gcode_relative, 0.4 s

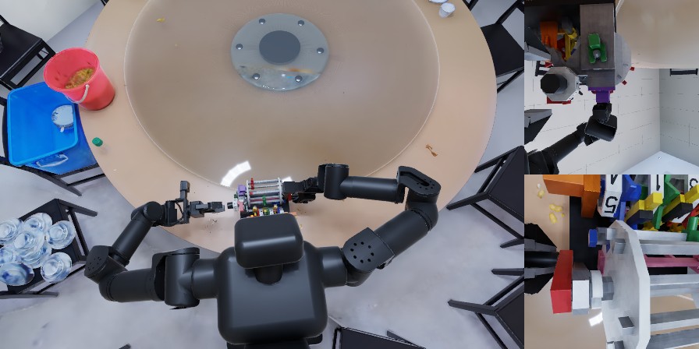R 294 -153 93, 0 35 -94, 100 0 0, 17. L 263 168 181, 3 -100 0, 0 0 100, 55. Camera 10 4 1258, 33 -1 -94, -9 -100 -2

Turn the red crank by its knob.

T1 G91 G1 X-13.6 Y-0.2 Z14.1 A0.0 B0.0 C0.0 S0.0
T2 G91 G1 X0.0 Y0.0 Z0.0 A0.0 B0.0 C0.0 S56.6
